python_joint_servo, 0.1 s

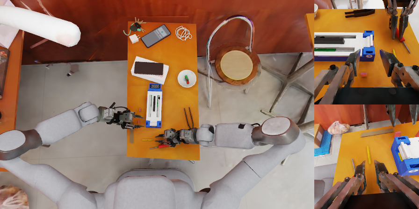R joints 51 42 -130 122 62 13 -6, 285 -27 45, 3 76 -65, 100 -5 -1, 18. L joints -39 -36 104 -106 -60 -10 32, 367 43 78, -4 -81 -59, -100 5 0, 39. Camera 118 -30 1391, 25 0 -97, -1 -100 0
right.servo_j([0.893, 0.728, -2.274, 2.137, 1.086, 0.229, -0.109])
right.gripper.move(0.018)
left.servo_j([-0.684, -0.633, 1.817, -1.850, -1.052, -0.171, 0.567])
left.gripper.move(0.039)

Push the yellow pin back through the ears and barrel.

right.servo_j([0.866, 0.756, -2.256, 2.095, 1.068, 0.259, -0.136])
left.gripper.move(0.040)
